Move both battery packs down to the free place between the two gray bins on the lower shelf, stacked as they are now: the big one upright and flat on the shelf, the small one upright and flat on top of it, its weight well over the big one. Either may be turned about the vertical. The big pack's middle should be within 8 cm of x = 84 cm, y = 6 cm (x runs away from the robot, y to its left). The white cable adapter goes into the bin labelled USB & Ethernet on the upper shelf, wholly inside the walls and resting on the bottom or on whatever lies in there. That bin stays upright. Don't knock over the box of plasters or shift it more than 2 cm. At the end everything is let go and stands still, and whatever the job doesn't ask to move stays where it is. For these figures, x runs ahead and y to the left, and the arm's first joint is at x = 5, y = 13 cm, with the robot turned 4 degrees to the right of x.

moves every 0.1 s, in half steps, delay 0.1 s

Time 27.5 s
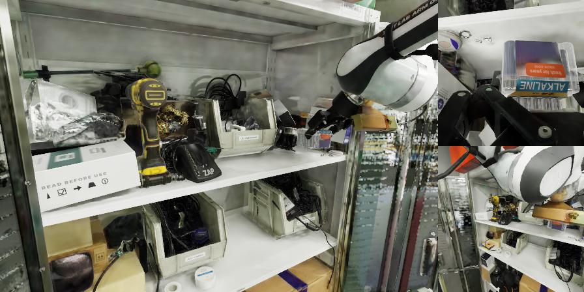C512 R572535439471574561408496462074e611467288

R570492367513554494490
R542516374514540493490
R500546396515520495490
R468566418516504497490
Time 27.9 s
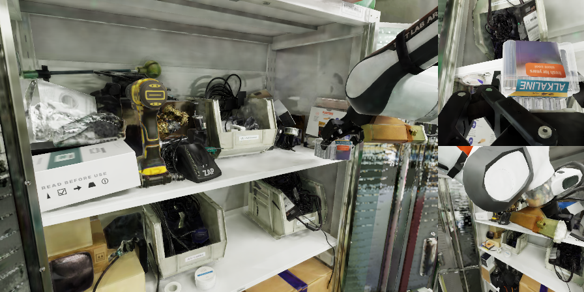C512 R577540421486575564402498481074e602465271

R447576439515492499490
R438578454515486499490
R433578465515482499490
R432580472515478499490
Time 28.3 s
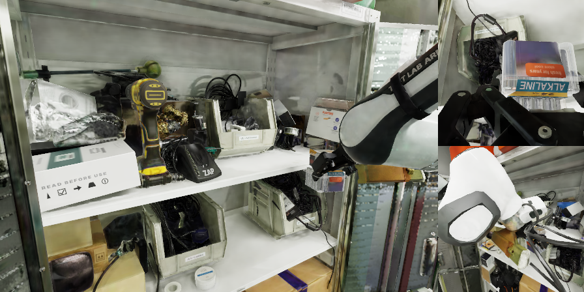C512 R567558408483575564403498476074e601465269

R429582476516476501490
R427584481514476502490
R426588502513478500490
R427590523515480499490
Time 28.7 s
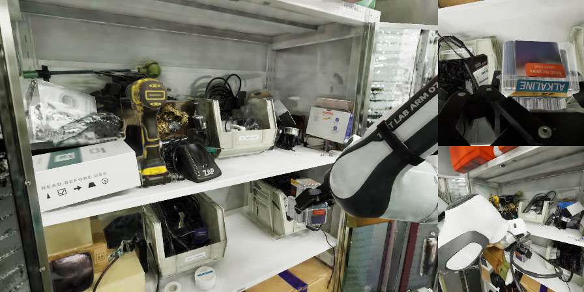C512 R556573401475575562406497465074e604465279

R433586560515486499490
R440582592515490499490
R450574625516496501490
R458566646516500501490
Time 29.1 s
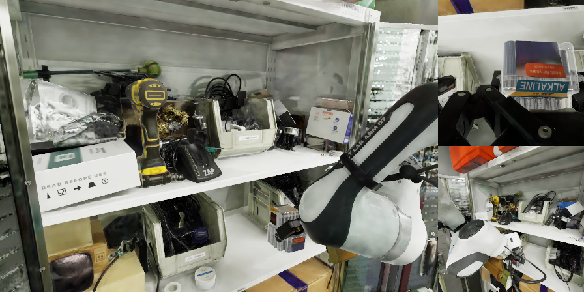C512 R543593401468575557411497454074e604474303

R463558657518504500490
R462550659517506499490
R460542654517506499490
R458534646518504500490
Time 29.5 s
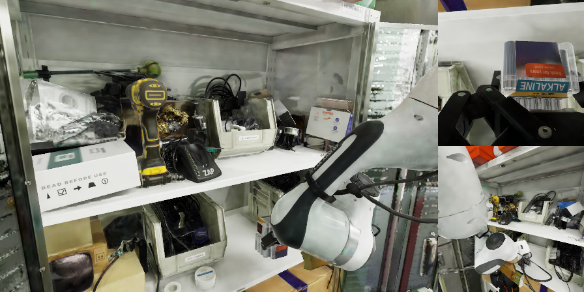C512 R537609417467575557411497454074e600488321

R463522623516504501490
R473512603515504499490e462564536
R484502583515502499490
R489492565515502499490
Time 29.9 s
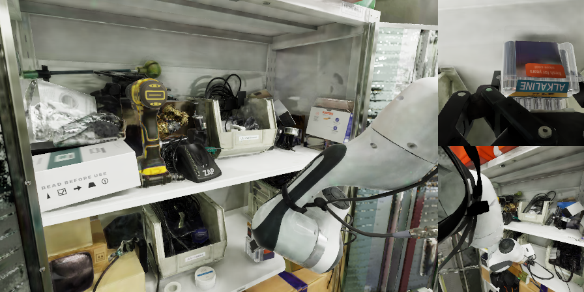C512 R533619428468575558411497455074e594500330

R492488554513502500490
R496486548515502499490
R498488543514502498490e485520505
R500500538513500499490e484524508
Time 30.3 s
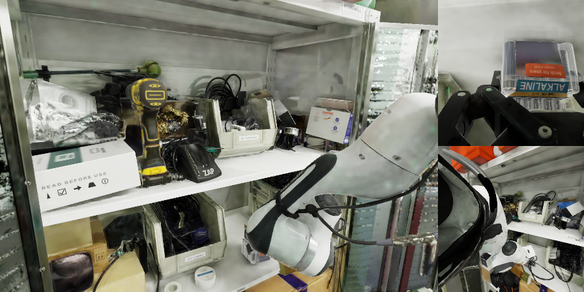C512 R530624433468574559411497455074e592507333

R500510533511502499490
R501520530509504500490
R503526525507506501490
R503534521505506502490
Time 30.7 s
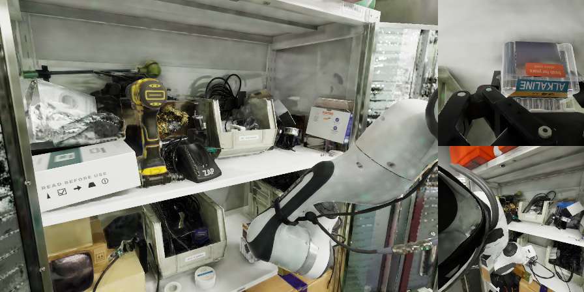C512 R529624436467572561412500453074e591509334

R506534517503506501490
R509534514
R509534509
R511534506
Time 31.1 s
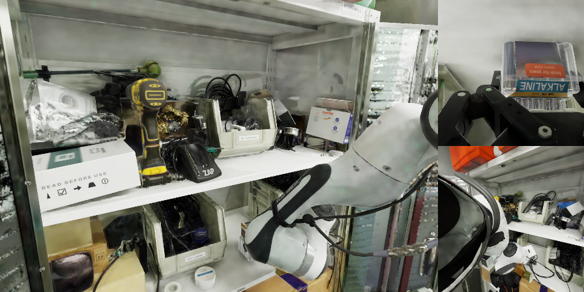C512 R529624438467571563412500453074e590511335

R511534506
R512534503
R512534503
R512534503
R512516503500504500515
R512498503500504500515
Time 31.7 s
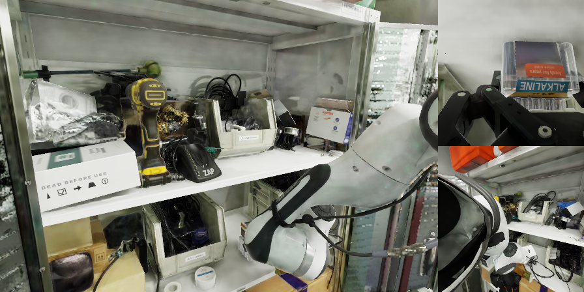C512 R528625438467571563411500454074e590511335

R515492495500504500515
R519482489500504500510
R527460468
R536440445
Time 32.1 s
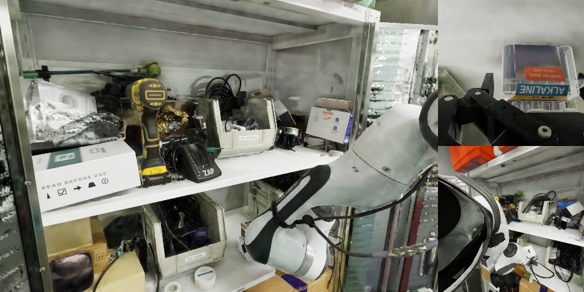C512 R529625437467571562411500454089e590510334

R545420426
R552408414
R552414418
R550426428e526408442
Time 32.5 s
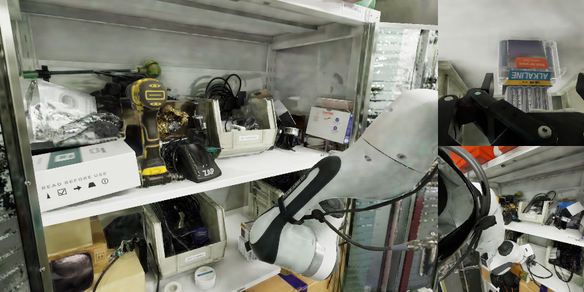C512 R531618430467571562411500454089e592503331

R543446446e516432455
R536464463
R532476478
R525480488
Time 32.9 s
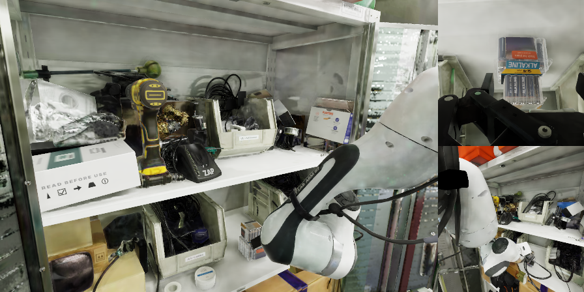C512 R533613424467572561411499454089e595495326

R523480493
R522480494
R520478495
R520478495
R520478495
R520478495
R520478495
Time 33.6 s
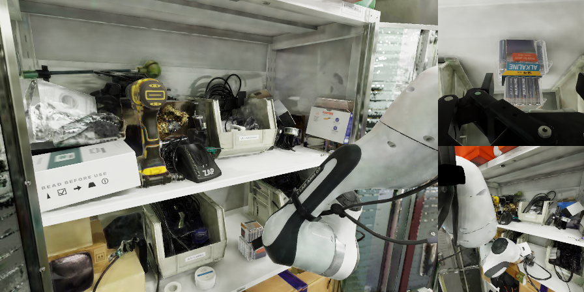C512 R534613423467572561411499454089e595495326

R517480494
R513486494
R506492495
hold
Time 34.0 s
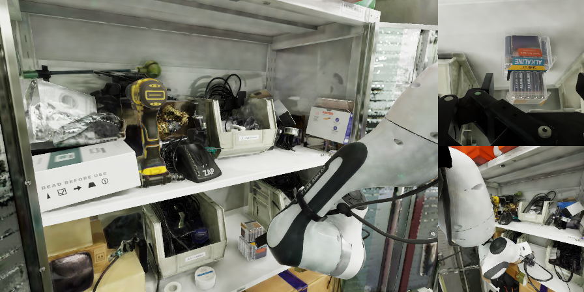C512 R536610422468571563411500455089e596493325

hold
R499504503
R497504504
R497504504
R497504504
R497504504
R497504504
R497504504
R497504504
R497504504
R497504504
R497504504
R497504504
R497502504
